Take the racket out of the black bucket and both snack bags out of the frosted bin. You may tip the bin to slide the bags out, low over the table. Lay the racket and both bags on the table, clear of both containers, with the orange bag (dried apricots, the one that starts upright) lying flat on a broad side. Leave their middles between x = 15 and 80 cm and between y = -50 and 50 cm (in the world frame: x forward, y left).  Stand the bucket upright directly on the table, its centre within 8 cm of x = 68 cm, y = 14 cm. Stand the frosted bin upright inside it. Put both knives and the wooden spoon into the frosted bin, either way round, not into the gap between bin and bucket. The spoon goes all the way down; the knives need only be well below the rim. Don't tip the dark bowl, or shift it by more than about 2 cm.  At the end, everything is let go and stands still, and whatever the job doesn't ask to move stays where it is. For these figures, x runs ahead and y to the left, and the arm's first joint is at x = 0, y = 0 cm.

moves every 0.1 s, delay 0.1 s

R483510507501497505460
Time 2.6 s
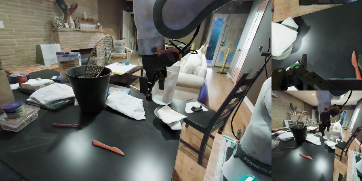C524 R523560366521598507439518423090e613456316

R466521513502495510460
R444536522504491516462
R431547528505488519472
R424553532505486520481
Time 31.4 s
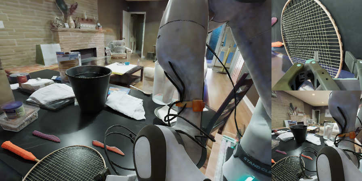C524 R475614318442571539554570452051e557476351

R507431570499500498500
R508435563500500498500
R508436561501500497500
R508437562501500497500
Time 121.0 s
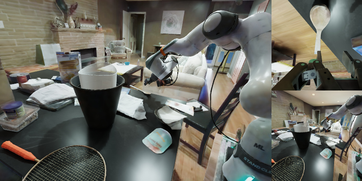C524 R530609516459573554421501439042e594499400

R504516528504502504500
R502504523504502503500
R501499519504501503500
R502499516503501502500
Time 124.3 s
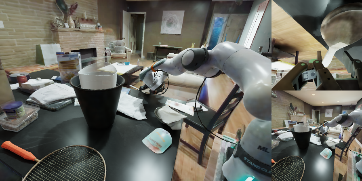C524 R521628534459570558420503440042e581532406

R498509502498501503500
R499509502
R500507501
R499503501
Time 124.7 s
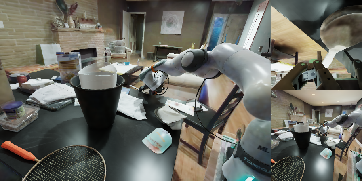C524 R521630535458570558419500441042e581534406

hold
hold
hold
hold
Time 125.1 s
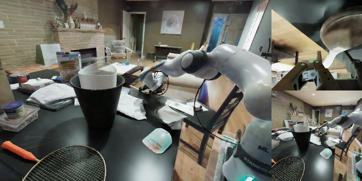C524 R520630535457569558419499441042e581535406

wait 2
R501501499
R501501499
R502501499
R502501499
R502500499500500499460
R502499499500499499460
R502500499500500499461
R502500498500500499471
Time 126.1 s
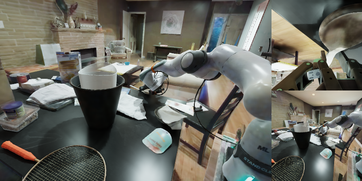C524 R521629535457569558419500441019e581535406

R500501497499499499481
R497501496499499499487
R497501496499499499487
R497501496499499499487
R497501496
R497501496
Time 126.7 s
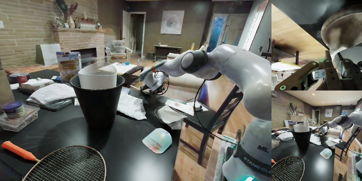C524 R521629536458569558419500441014e581535406

R498501496
R498501496
R500502497
R503502498
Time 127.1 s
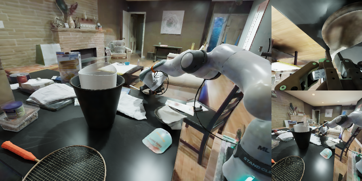C524 R520629535457570557420500440014e581534406

R504502499
R504502499
R504502500
R504502500
R504501500
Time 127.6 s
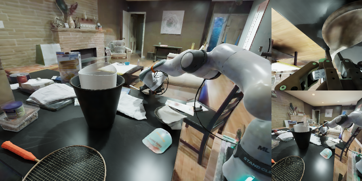C524 R520629535457570557420500440014e581534406

R504501500
R504485498
R503469496
R502445487500501499490
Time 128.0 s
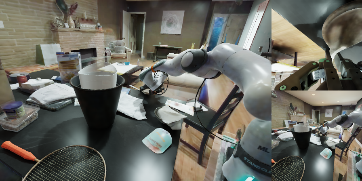C524 R520629533457571556420500440014e581530405

R499422479500501499490
R497401471501501498490
R496390464501500497490
R495388457501498494490
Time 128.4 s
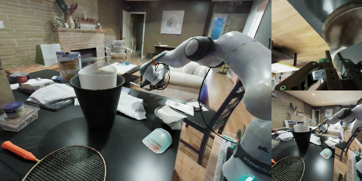C524 R520611528459572556420500440014e581512401

R493391452501496492490
R488394448501492490490
R484397447502488488490
R477399446503481484490
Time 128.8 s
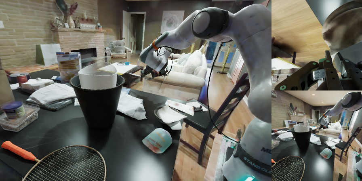C524 R519583516463576553424507436014e579488387

R473401447503477480490
R469403448504473478490
R466403450505471477490
R463403452506469476490
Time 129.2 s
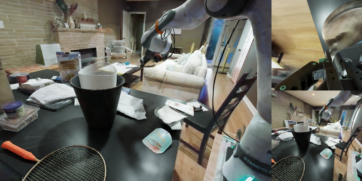C524 R514558501468584544444521420014e579472370

R462402455506468476490
R459402457507467475490
R456400460508465475490
R452403460510462475490
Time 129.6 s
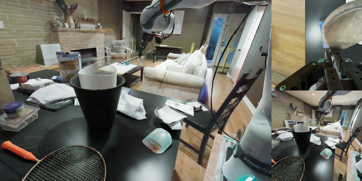C524 R508534484479591536475530408014e582464359

R447406460511460474490
R442414457512459474490
R438420454512457475490
R434431452512456476490
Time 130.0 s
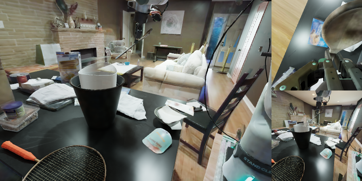C524 R498513468490594534519535408014e582462354

R433440451513456477490
R431452452514455478490
R428462452514454479490
R426472451513454480490
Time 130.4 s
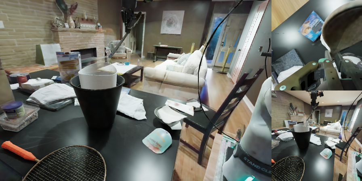C524 R485502450498592538561531428014e578463350

R425477451513454480490
R426480451513455481490
R427480451512456483490
R435479460510463487490
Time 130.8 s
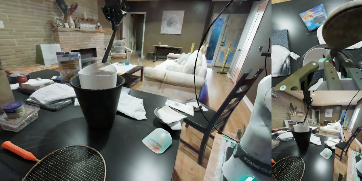C524 R469502433500589545591519462014e573464347

R444478468509470490490
R458478484507480495490
R467479495506486499490
R473479501504491501490
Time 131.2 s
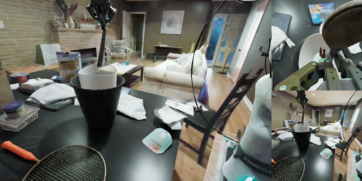C524 R461501425500588548598510482014e570465345

R475480502504493502490
R475480502504494503490
R475480502504494503490
R476480501504495504490
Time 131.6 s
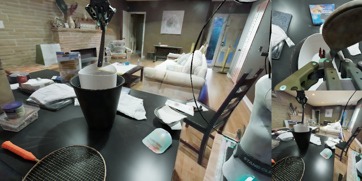C524 R460502425500587549599508485014e568466345

R480479502503496504490
R486478503502498505490
R492478503502499505490
R497483503501500504490
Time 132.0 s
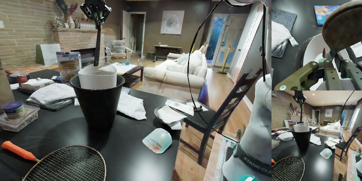C524 R455499425497586551599511488014e566467346

R500490501
R501498500
R501502498
R501504498
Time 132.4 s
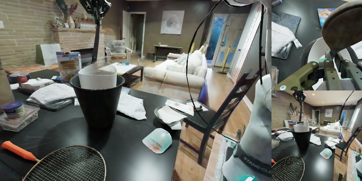C524 R455495426495586551599513488014e566467346

R501504498
R501504498
R501503498
R501502498
R501501499
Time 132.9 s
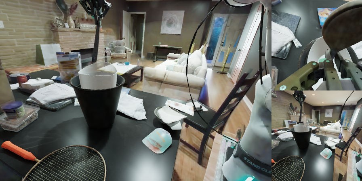C524 R455496426495586551599512489014e566467346

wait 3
R501499499
R501520500499500500490
R501540500498500499490
R501566501497500498490
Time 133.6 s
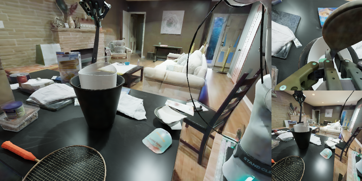C524 R454500426495586551599512490014e566467347

R502584501496501497490
R502593501496501497490
R502596501496501497490
R501595502496501498490
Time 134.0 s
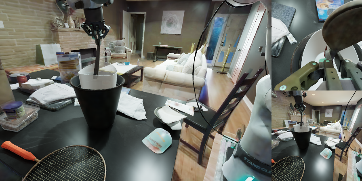C524 R454526427498588547599508489014e566468348

R501595502495501499490
R500593503495501499490
R500591502494501500490
R499579502494501500490
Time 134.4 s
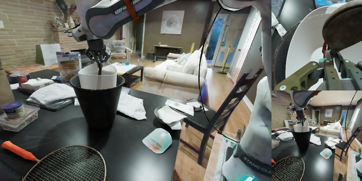C524 R454555427499591542599506489014e563471351

R499568502493501500490
R498557501493500500490
R497550501492500500490
R496542501493499500490
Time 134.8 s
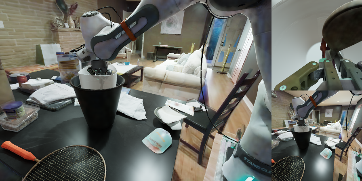C524 R455575427500593536599505488014e559475355

R495536501493499500490
R495529500494498499490
R494524500495498499490
R493515501497497500490
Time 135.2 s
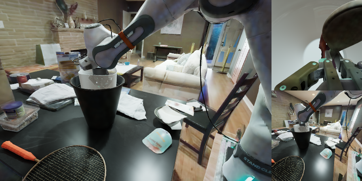C524 R456584427500595531599504487014e557478358

R492508501498498500490
R493503501
R493501501
R493501501
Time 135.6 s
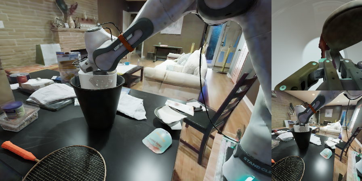C524 R456586426500595530599504487014e556479359

R493501502
R494501502
R495502502
R497502502
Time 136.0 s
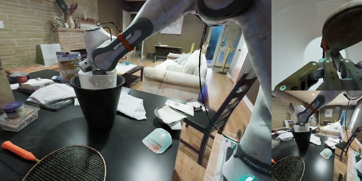C524 R455586427499596529599505489014e555480359

hold
hold
R502499499
R502498499
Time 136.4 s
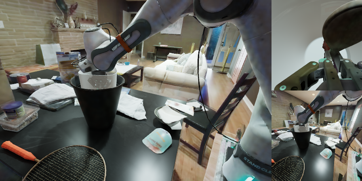C524 R454587427499596529599504489014e555481359

R502498499
R502499499
R502499499
R502499499
R502499499
R502499499
R502499499500500500529
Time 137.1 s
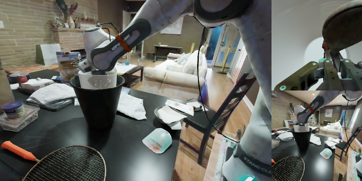C524 R454587427500596529599504489014e555481359

R502499499500500500529
R502499499500500500528
R502499499500500500519
R502499499500500500510
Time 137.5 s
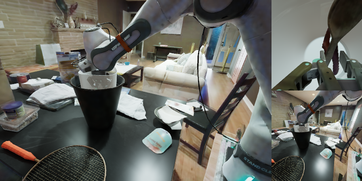C524 R454587427500596529599504489041e555481359

R502499499
R502499499
R502500499
R502500499
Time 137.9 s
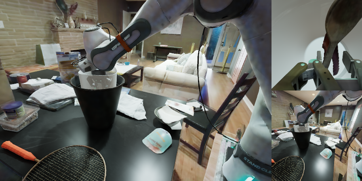C524 R454586427500596529599504489043e555481359

hold
hold
hold
hold
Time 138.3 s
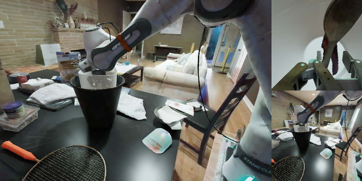C524 R454586427500596529599504489043e555480359

hold
R499485501502500501500
R499470501505500501500
R499453501508501501500
R500441500510501500500
